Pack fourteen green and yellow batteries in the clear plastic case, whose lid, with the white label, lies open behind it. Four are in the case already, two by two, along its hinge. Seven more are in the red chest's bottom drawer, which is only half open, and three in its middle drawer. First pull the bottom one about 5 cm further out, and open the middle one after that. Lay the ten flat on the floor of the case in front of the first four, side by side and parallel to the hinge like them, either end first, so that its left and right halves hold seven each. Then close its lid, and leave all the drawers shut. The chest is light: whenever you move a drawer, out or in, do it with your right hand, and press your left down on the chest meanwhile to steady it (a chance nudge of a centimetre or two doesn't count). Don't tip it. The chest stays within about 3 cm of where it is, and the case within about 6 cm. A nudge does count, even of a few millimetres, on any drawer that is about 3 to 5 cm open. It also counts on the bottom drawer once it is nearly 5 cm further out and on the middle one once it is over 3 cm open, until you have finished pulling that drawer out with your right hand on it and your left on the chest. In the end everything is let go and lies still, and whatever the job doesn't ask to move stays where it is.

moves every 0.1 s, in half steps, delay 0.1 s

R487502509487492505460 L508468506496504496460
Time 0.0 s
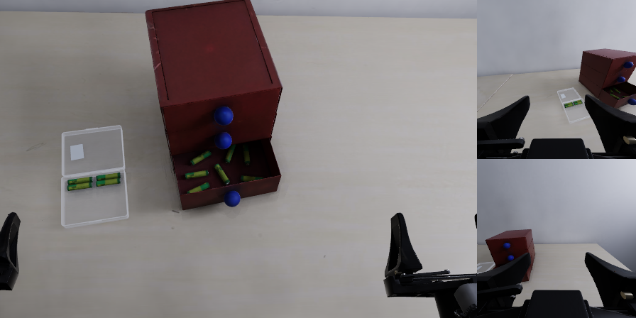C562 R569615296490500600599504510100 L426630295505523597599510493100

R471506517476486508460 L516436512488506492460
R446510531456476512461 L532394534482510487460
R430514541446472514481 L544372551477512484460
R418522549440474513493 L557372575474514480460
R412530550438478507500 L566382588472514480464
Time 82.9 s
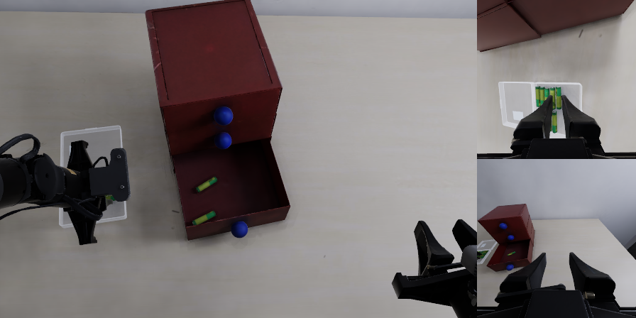C562 R569619294491539591600505508041 L451675318519594530510528405016

L502506501
L500506504
L499506506
L501504507
L501500507
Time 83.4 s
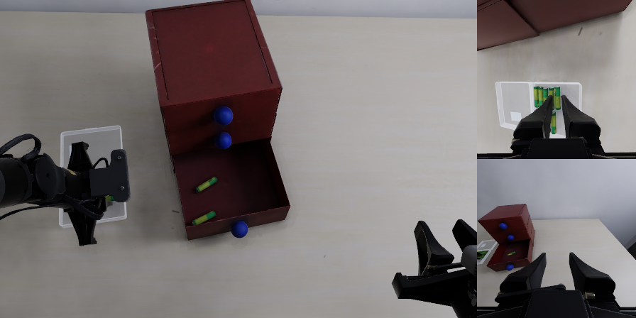C562 R569619294491539591600505508041 L451676317519594529510527404016

L509476504500504500500
L517452502499508502500
L562434488496532507500
L601426472494552513500
L626424453496570522500
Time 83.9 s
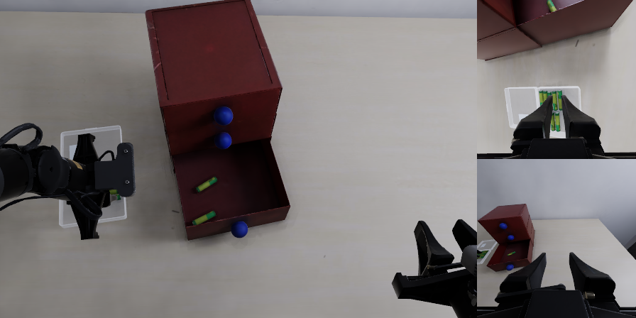C562 R569619294491539591600505508041 L456670317520595526501526404016

L631424442498578530500
L630432464505586543500
L628440490512590553500
L616478535515586559500
L605510568518584563500
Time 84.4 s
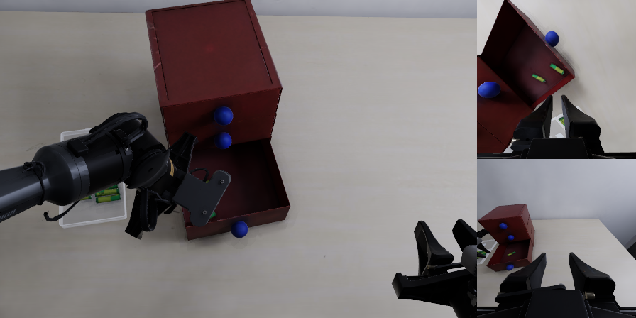C562 R569619294491539591600505508041 L484656313509598518442520421016

L565546568512562553500
L529568554505540540500
L503556530498518526500
L496538518498510517500
L495520511500504509500
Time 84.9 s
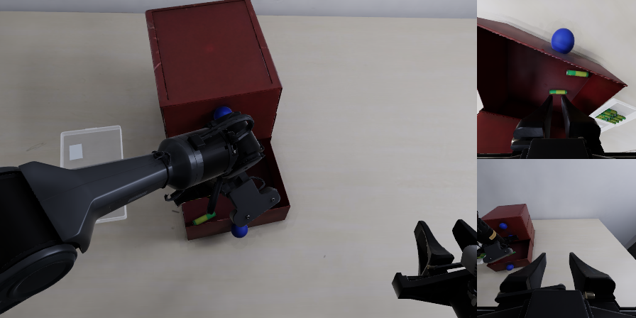C562 R569619294491539591600505508041 L495666324489597521415502447016

L495514511502502505500
L495508511
L496502509
L497498510
L497496510
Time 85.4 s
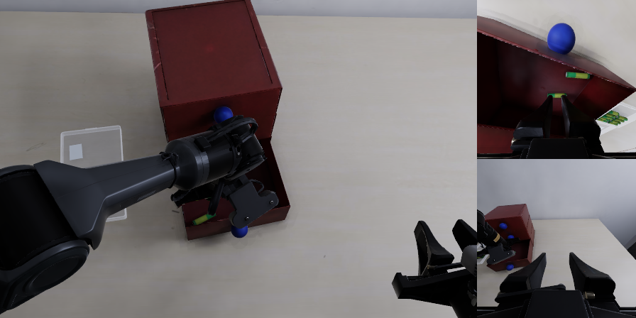C562 R569619294491539591600505508041 L495669324487597520415499448016

L497496510
L497496510
L497496510
L498496508
L498498508
L499498506
L499498506
L500498504
L500498504
L500498504
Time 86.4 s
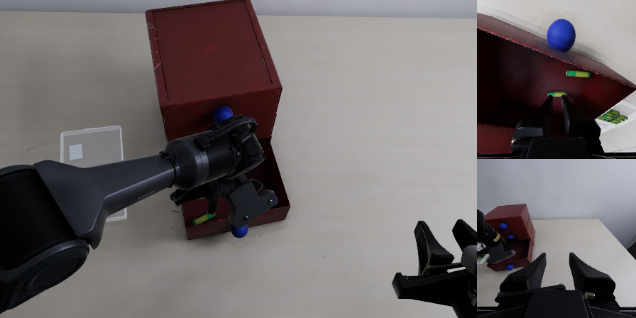C562 R569619294491539591600505508041 L494669325486597521415499448016

L500498504
L500498504
hold
hold
hold
hold
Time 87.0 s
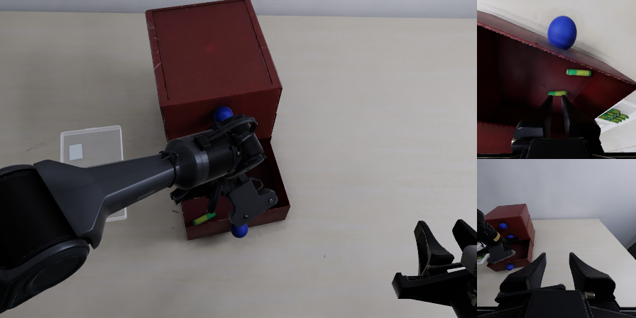C562 R569619294491539591600505508041 L494668325486597522414499448016

hold
L500504500500500500537
L500506500500500500537
L499508502500500500522
L497510501
L497510501
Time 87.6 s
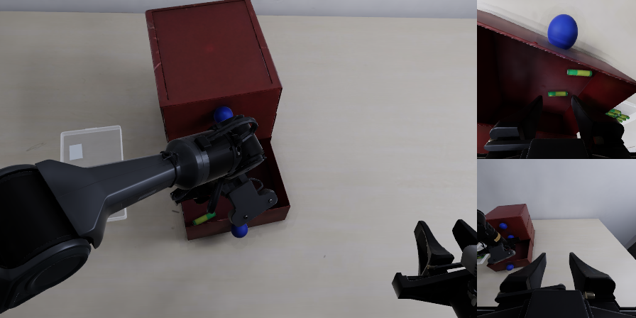C562 R569619294491539591600505508041 L494669326486597522414499448052

L496512500
L494518499
L491524500
L491526500
L491528500
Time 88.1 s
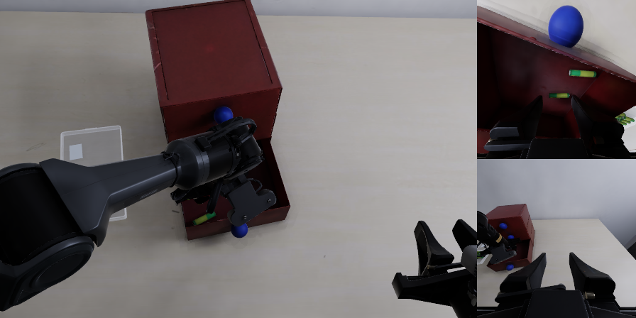C562 R569619294491539591600505508041 L494671326487597522414500449052

L493524501
L494522499
L495514497
L493508496
L494506495
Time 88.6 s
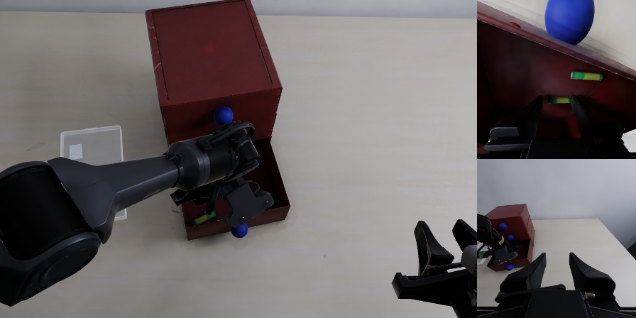C562 R569619294491539591600505508041 L494675327487597522414500449052

L494506495
L496504496
L496504496
L496504496
L496504496
L496504496
L496504496
L496502498
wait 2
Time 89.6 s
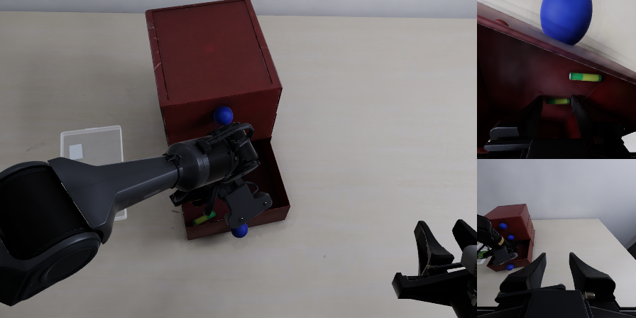C562 R569619294491539591600505508041 L493675327486597522414499448052

hold
L498502499500500500478
L498506499500500500478
L500504500500500500488
L500504500500500500489
L500504500500500500489
hold
L505486489503502499490
L509468478505504498490
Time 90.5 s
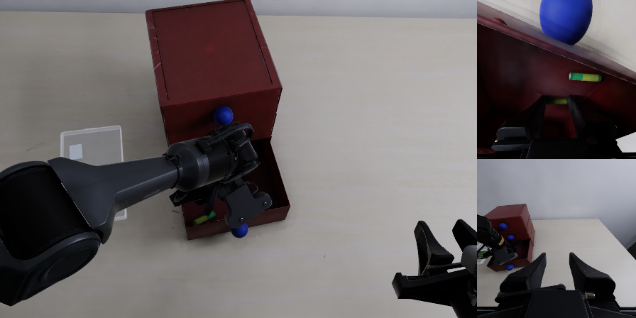C562 R569619294491539591600505508041 L493675327486597522414499448041

L519442458508506497490
L530416444513508495490
L535398435516510495490
L532394431516508495490
L507398436510480485490
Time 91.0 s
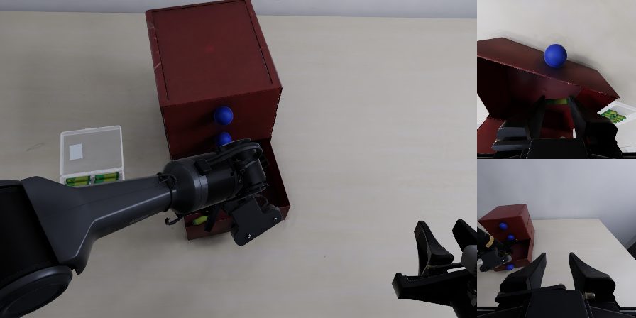C562 R569619294491539591600505508041 L497664319490595530412505452041

L484404443505452476490
L458426459496422467490
L445448471489406463490
L440466477486396462490
L438474481483394462490
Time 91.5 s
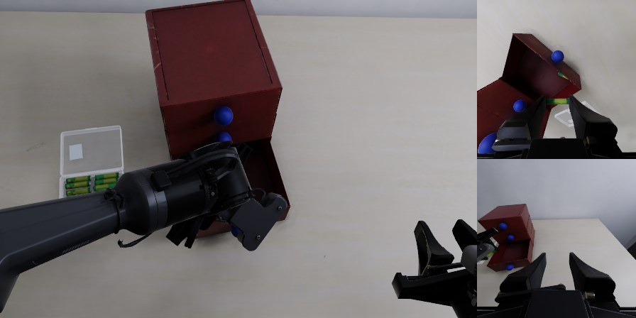C562 R569619294491539591600505508041 L493650309494596529441520422041

L440478481483392462490
L443480485485392463490
L445486489486392466490
L450490493490392466490
L451498500492390467490
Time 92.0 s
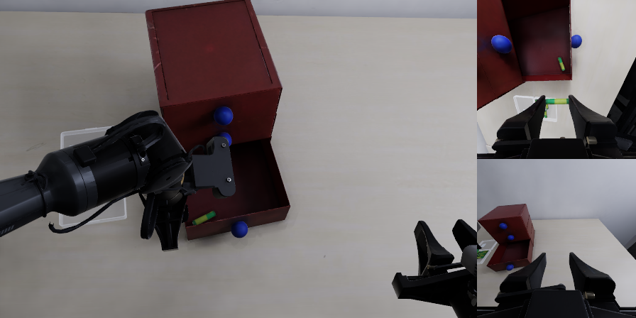C562 R569619294491539591600505508041 L481648306497599517517517403041

L451502505493390470490
L449510508495390471490
L447514512495390473490
L444520514497388474490
L444522514498388477490
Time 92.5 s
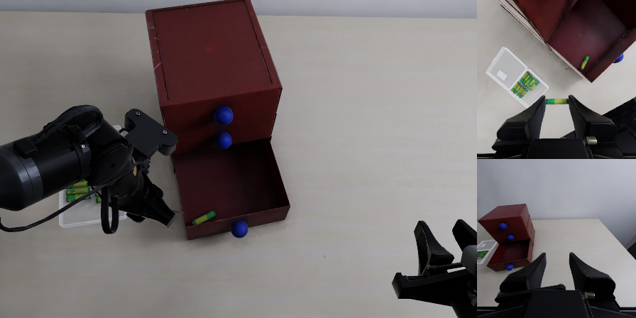C562 R569619294491539591600505508041 L470651308502599513583506444041

L438538521495394482490
L437554527489400486490
L449562535486432493490
L464568536480462499490
L482550527482486500490
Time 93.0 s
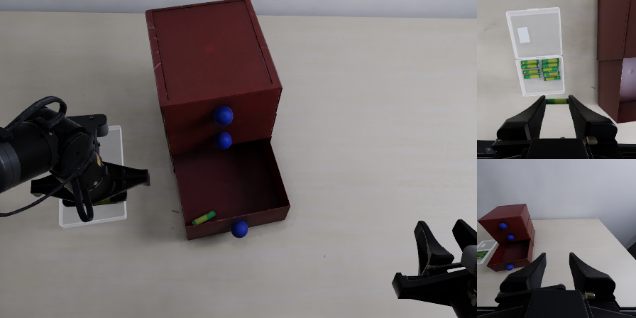C562 R569619294491539591600505508041 L457662314500600507600500507041

L495530524487496500490
L502516519494500499490
L502512514
L503506508
L505500507
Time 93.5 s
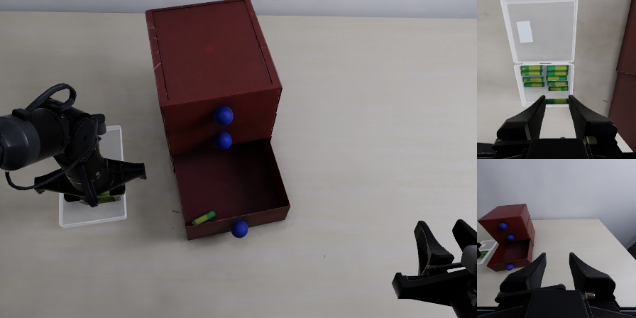C562 R569619294491539591600505508041 L455669318498600499599502511041

L506496505
L508496506
L508494506
L508494506
L508494506
L508494506
L506496505
L505496503
L505496503
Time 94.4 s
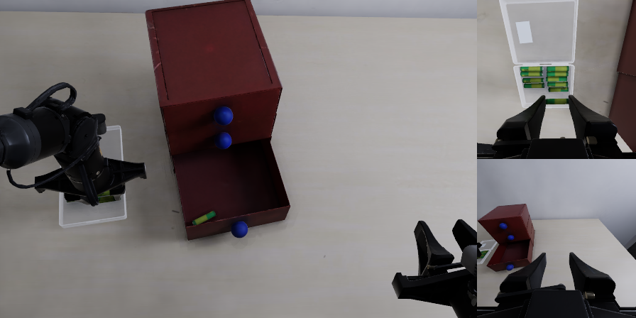C562 R569619294491539591600505508041 L455669318498600499599502511041

L505496503
L505496503
L505496503
L505496503
L504498502
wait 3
L501508498
L504516497
L502520496
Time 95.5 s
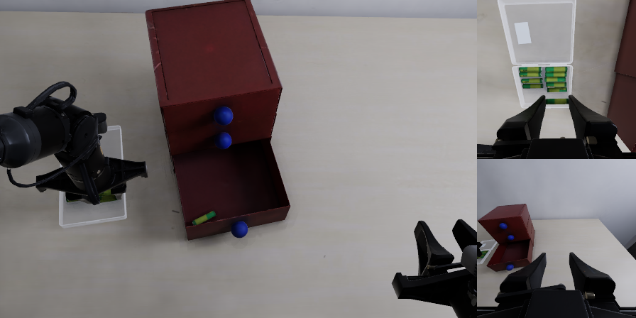C562 R569619294491539591600505508041 L455670319499600500599501511041

L502522496
L501520494
L501518494
L501512494
L501508494
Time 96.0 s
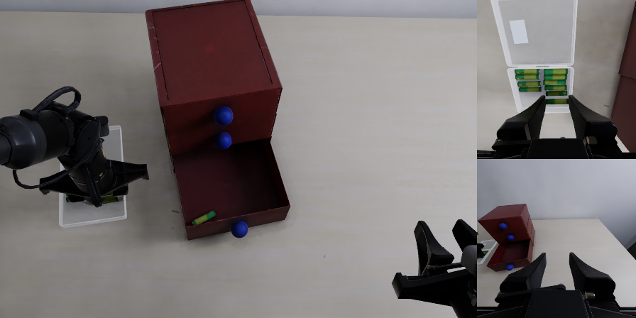C562 R569619294491539591600505508041 L455672319499600500599501511041

L501506494
L499506493
L499506493
L500504496
L500504496
L500504496
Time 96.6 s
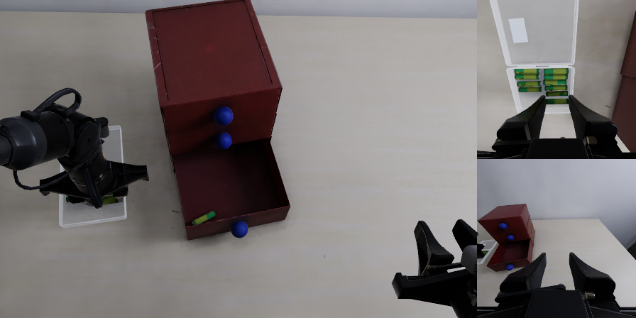C562 R569619294491539591600505508041 L455673319499600500599501511041

L500504496
L500504496
L500502496
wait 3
L501502498498500499514
L501502498498500499507
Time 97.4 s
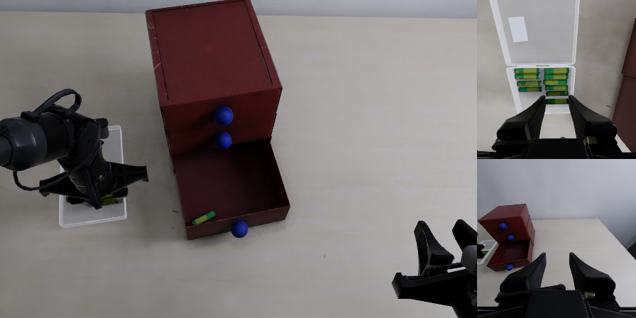C562 R569619294491539591600505508041 L455673319499600500599501511043

hold
hold
hold
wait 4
L500476500
L500452500
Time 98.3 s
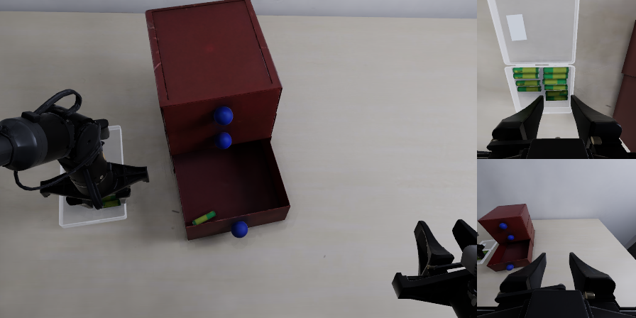C562 R569619294491539591600505508041 L455673318500600499599501511048

L508414497503506499500
L516386495504512497500
L549386469504538496500
L581396444505564494500
L605414423504588491500
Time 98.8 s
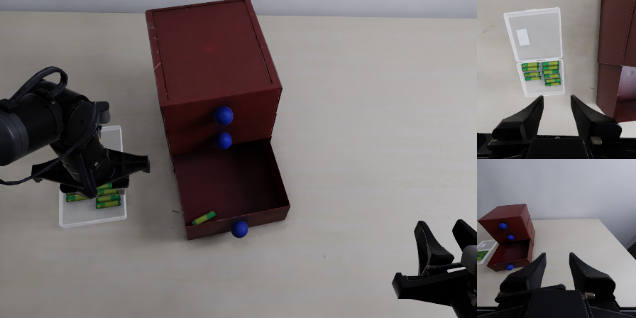C562 R569619294491539591600505508041 L460657315501600500600499499048

L613424416505600489500
L613444438506606487500
L612458464507610486500
L612486513510610485500
L610512548512612486500
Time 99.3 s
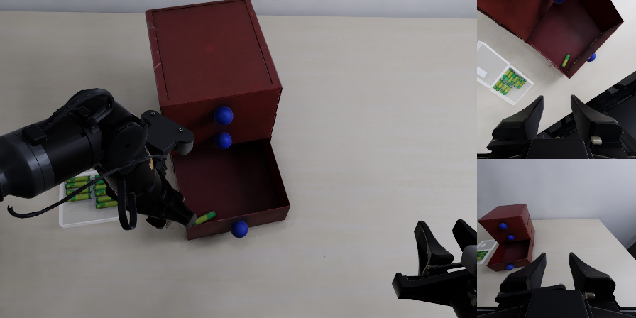C562 R569619294491539591600505508041 L481645302509600499574493433048

L591542554507594490500
L573558545504578496500
L547548528499548502500
L528532512497528505500
L514520503497512505500
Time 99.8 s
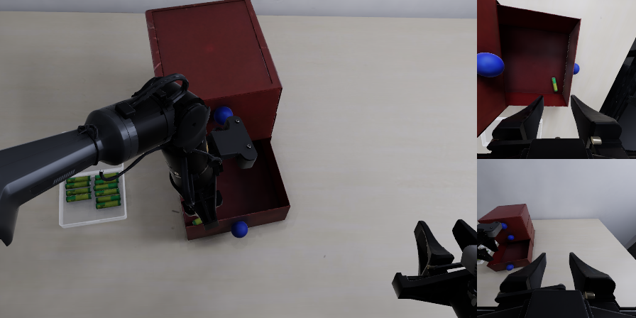C562 R569619294491539591600505508041 L495655310511599493526491404048

L508516497498506504500
L505508498
hold
L504496502
L504496502
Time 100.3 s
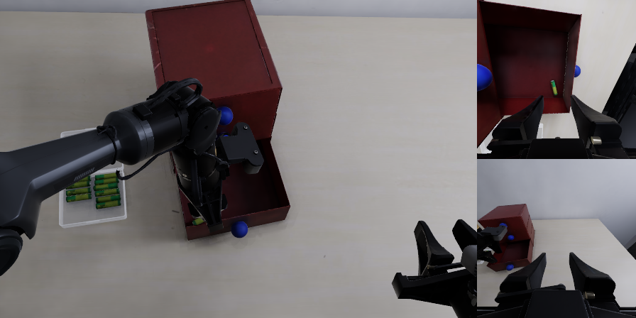C562 R569619294491539591600505508041 L496658310509599491523489403048

L504496502
L501496503
L501496503
L501496503
L501496503
L501496503
L501496503
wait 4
L500512500499502502477
L501524498498502504477
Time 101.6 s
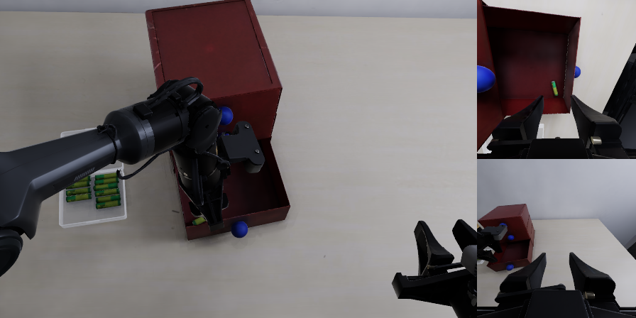C562 R569619294491539591600505508041 L496658310509599492523490403042

L503536499496500503489
L503540499496500504500
L502542501
L504542502496500503500
L505542503496500503500
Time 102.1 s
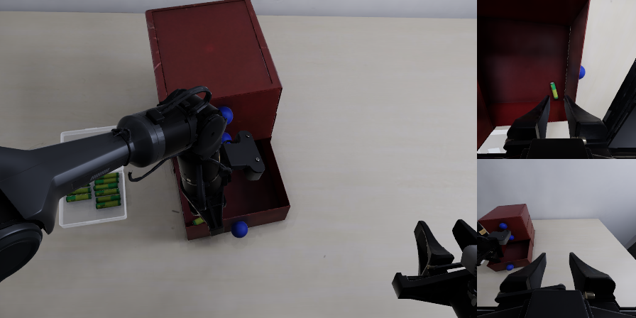C562 R569619294491539591600505508041 L496664310506599489522488403026

L504542502
L505536503
L505530503
L504528500
L502528496
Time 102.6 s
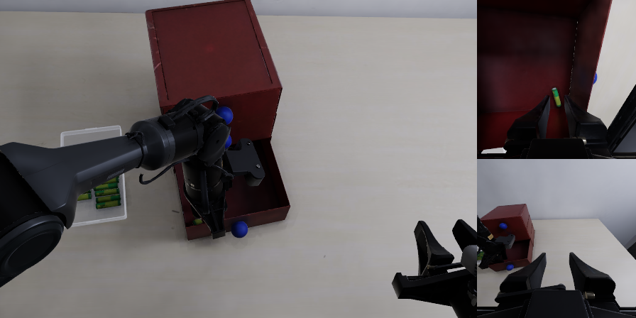C562 R569619294491539591600505508041 L496671310504599488522487403026

L502526496
L501524494
L501518494
L501512494
L501508494
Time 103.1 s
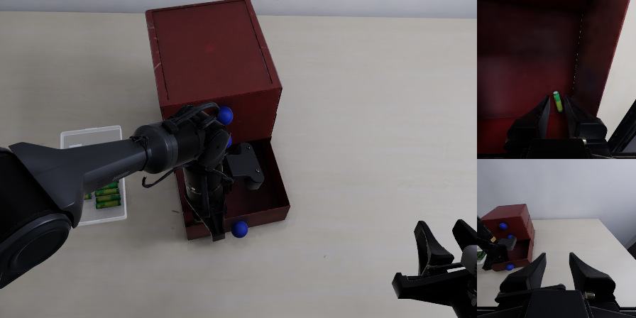C562 R569619294491539591600505508041 L496674310504599488522488403026

L501508494
L501508494
L501508494
L500508496
L501508494
L502506496
L502504496
L502504496
L502504496
L502504496
L502504496
L502504496
L502504496
L501502498
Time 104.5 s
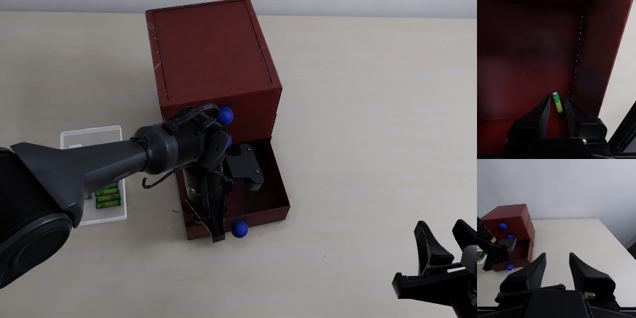C562 R569619294491539591600505508041 L496675310504599488522487403026

hold
hold
hold
L498504499499500502474
L498506499499500502474
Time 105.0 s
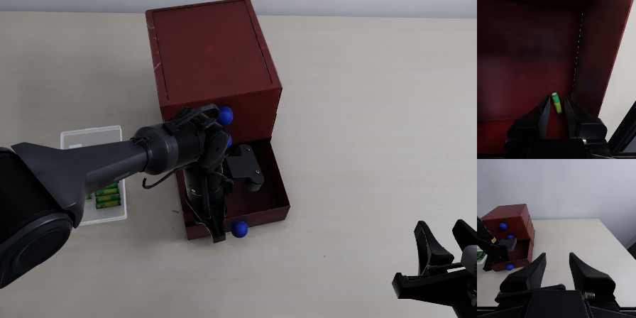C562 R569619294491539591600505508041 L496675310505599487522487403019

L500504500499500502489
L500502500499500502491
L500502500500500500491
L502502501500500500491
L503482499501500498491
L502460496502500496491
L503428495502500492491
L503398490504500488491
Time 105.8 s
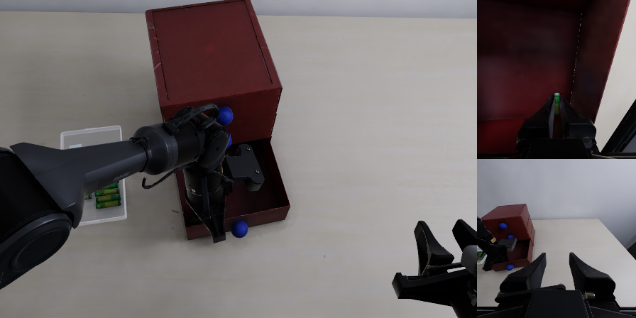C562 R569619294491539591600505508041 L497673310505599488522487403009

L496382489504500487491
L492378489506500487491
L447402498519498498491
L404428508531494509491
L369482520539496524491
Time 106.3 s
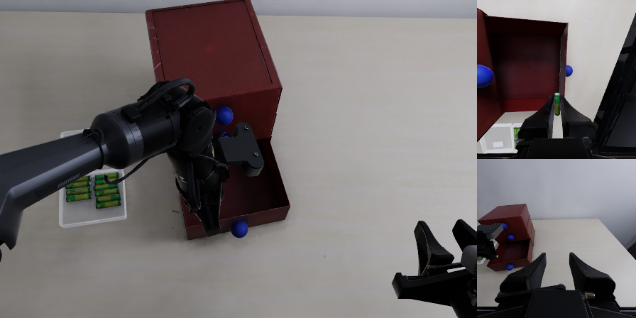C562 R569619294491539591600505508041 L494653307512599494521491403009

L355524531543498530491
L361560532535504533491
L370576527529508532491
L391572522522510522491
L407562516521514512491
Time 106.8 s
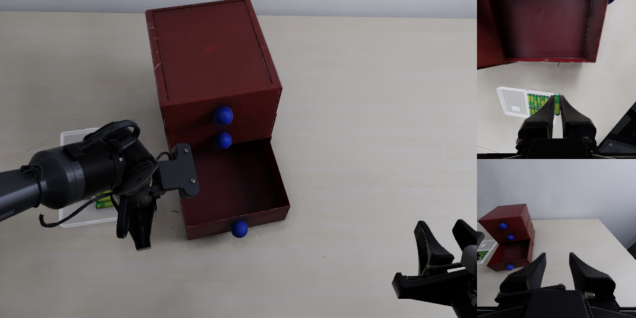C562 R569619294491539591600505508041 L466663308490598514516516403009

L439534519520512496491
L464512522521510486491
L480496526516506486491
L483492525512504490491
L488492521508502497491
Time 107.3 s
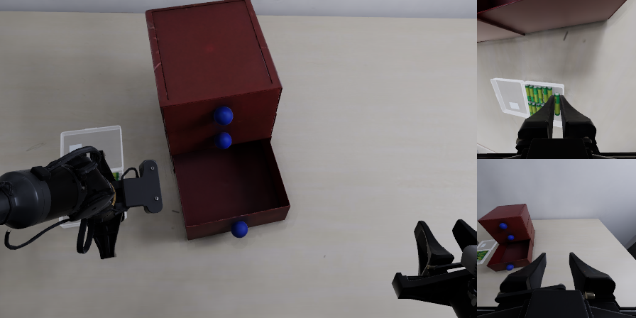C562 R569619294491539591600505508041 L455671310493597524511524404009

L491492513
L496490509
L496492509
L496492509
L496492509
L496492509
L496492509
L496492507
L496492507
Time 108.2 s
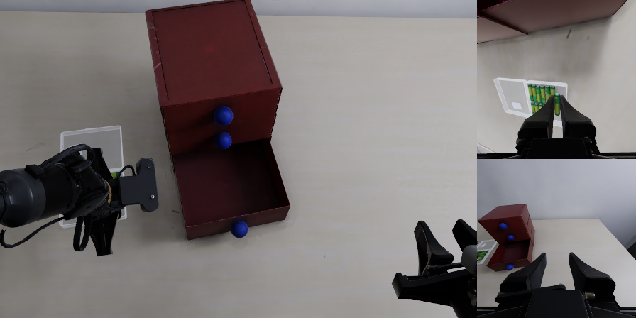C562 R569619294491539591600505508041 L454671311494597525510526404009

L496492507
L497492505
L497492505
L497494505
L497494505
L497494505
L497494505
L497494505
L497494505
L498494504
L499496502
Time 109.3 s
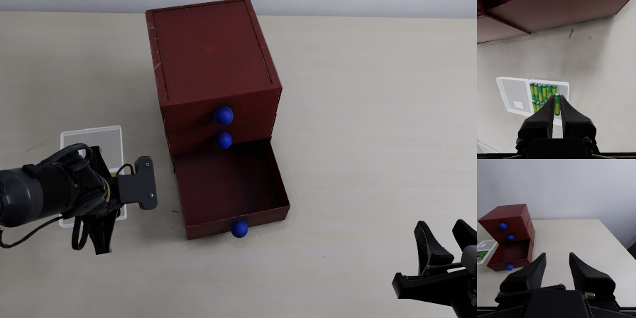C562 R569619294491539591600505508041 L454671312494596526510527404009

hold
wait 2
L498512504498502495491
L497526505496504491491
L497532505496504491491
L500534500495502493491
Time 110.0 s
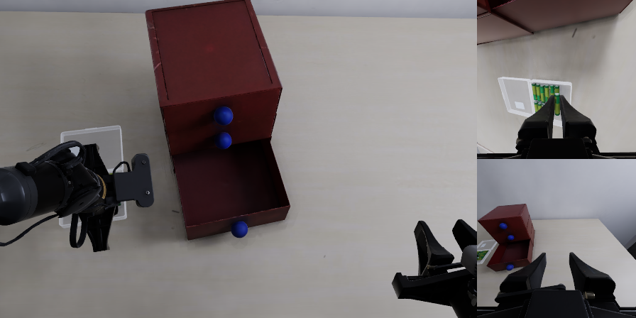C562 R569619294491539591600505508041 L453672313497596527510527404009

L501528498
L502524496
L502518496
L500514496
L500510496
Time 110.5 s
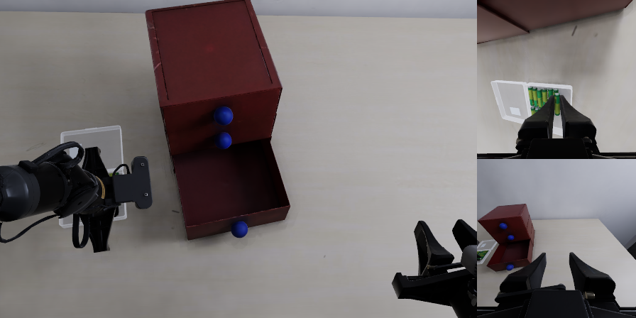C562 R569619294491539591600505508041 L453675314500597526510526404009

L500510496
L500510496
L500510496
L500510496
L500510496
L500510496
L498510495
L500510496
L500510496
L500508496
L499500497
L501492498
L503494495
L504494491
L508496493
L507498495
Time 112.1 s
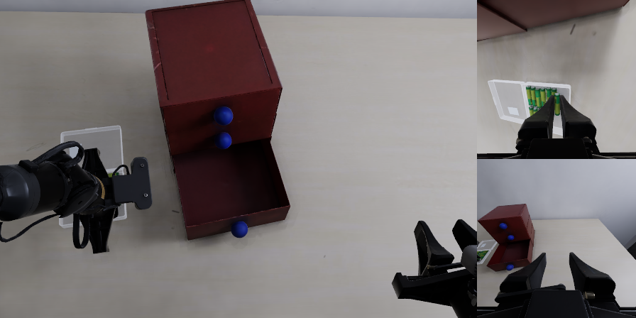C562 R569619294491539591600505508041 L453675313500597525511524404009

L506498496
L504498496
L504498497
L504498497
L504498497
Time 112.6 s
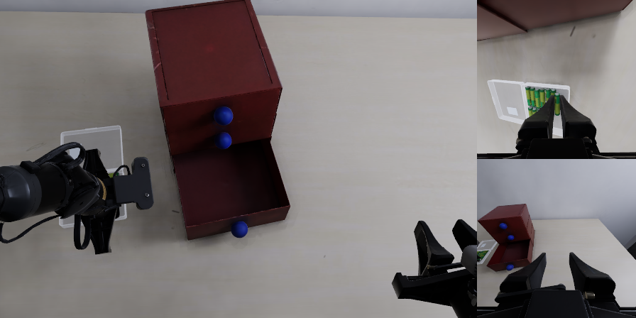C562 R569619294491539591600505508041 L453675313500597525512524404009

L504498497
L504498497
L504498497
L504498497
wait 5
R500500500500500500475 L500498500500502500514
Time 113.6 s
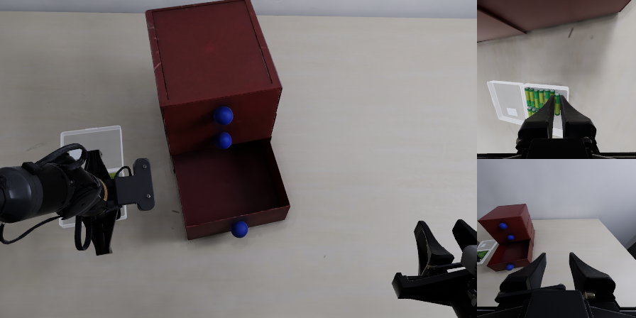C562 R569619294491539591600505508041 L454675312500597524511524404009

R500500500500500500475 L500498500502502501507
R500500500500500500487
hold
hold
hold
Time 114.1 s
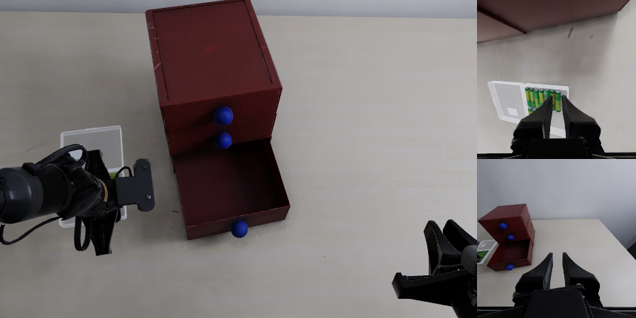C562 R569619294491539591600505508016 L454675312499597525510525404016

hold
L500500504
L499500506
L500500509
L499500511
L499500511
L499500511
L500476509
L498452508
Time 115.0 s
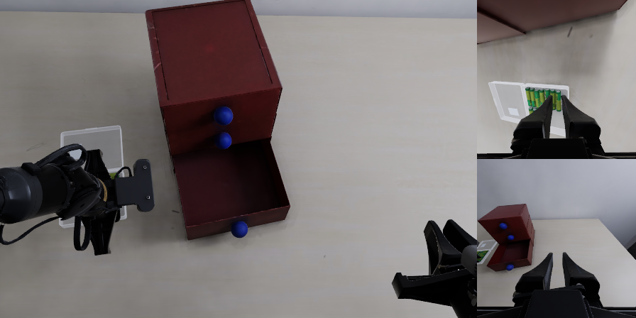C562 R569619294491539591600505508016 L454675313499597525509525404016

L505414518502494496500
L508390524503490495500
L526374546507482486500
L538368563512474481500
L547362572514470476500
